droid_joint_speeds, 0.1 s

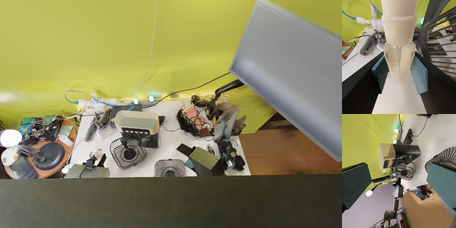R joints 103 -73 -4 115 -39 -59 -28, 259 -50 252, 62 63 -47, -33 -34 -88, 82. L joints -48 -85 111 -107 -89 -14 94, 311 336 89, 90 -12 -42, -13 -99 -1, 33. Torso joints 15. Base. Camera 75 0 836, 53 0 -85, -1 -100 -1

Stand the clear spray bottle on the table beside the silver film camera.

[0.00, 0.00, 0.00, 0.00, 0.00, 0.00, 0.00, 0.00, 0.21, -0.01, 0.09, -0.12, -0.09, -0.10, 0.15, 0.73, 0.000, 0.000, 0.000, 0.00]
